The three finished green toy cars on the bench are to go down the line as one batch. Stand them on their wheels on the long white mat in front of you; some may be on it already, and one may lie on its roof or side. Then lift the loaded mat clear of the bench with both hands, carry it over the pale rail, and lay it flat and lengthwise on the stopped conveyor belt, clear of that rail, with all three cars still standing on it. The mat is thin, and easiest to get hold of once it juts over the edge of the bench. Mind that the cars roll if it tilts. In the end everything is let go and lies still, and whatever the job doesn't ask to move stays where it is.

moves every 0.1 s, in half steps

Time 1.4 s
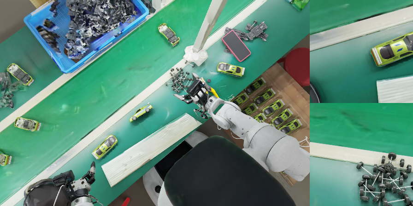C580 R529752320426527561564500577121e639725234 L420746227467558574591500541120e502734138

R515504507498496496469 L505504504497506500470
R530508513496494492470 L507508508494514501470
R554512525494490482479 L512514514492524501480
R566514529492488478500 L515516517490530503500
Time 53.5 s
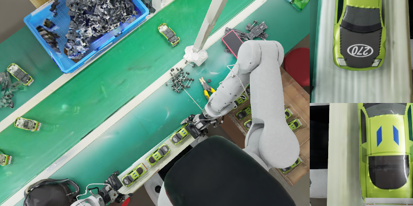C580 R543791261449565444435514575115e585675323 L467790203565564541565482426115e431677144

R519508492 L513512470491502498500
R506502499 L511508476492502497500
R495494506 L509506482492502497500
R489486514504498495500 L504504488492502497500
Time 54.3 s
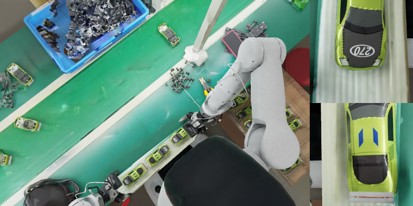C580 R541789265453572448436513576113e583669322 L466790203566565539564479426114e431677144

R484496500527494491500 L491490493
R484500498522496492500 L488488493
R488502496516496492500 L492488494
R490502497514496496500 L494490495
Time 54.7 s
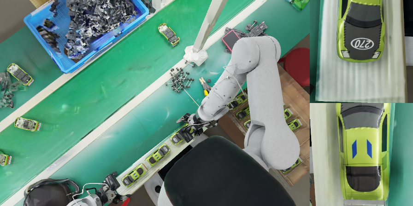C580 R539789265460583461434504575113e577665321 L464787202566565538564479426113e432676142

R492504497510498497500 L495492493
R494506495508498496500 L495492493
R497508495509498495500 L495490493
R497506495507498498500 L495492496
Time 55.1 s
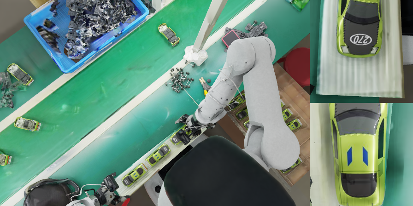C580 R537791265462586466434500575113e573665320 L463786201566565538564478426113e432675141

R499502494 L497496498
hold
hold
hold
R505500494501500498460
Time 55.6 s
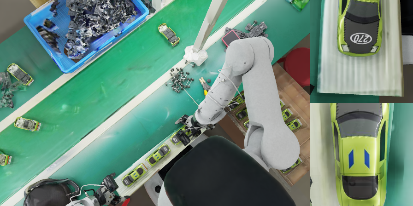C580 R537791265463586467433500575108e573665320 L463785201566565538564479426113e433675140

R507500491500500500460
R505500491500500500460
R502500497500500500460
R503500500500500500472
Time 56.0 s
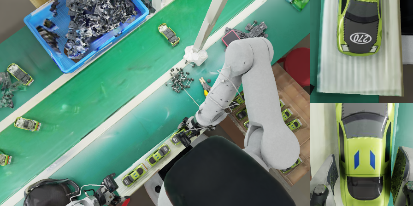C580 R538791263462587467433500575059e572666320 L463785201566565538564478426113e433675140

R501500498498500499484
R501500498498500499484
R502500501500500500484
hold
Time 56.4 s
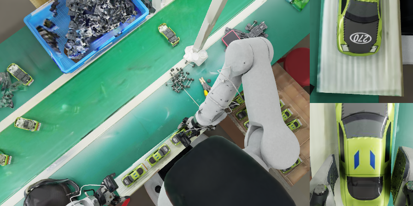C580 R538791263463586467433500575059e572666320 L463785201566565538564478426113e433675140

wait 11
R503496492
R507492485500502500490
R508496481
R508504481500504500490
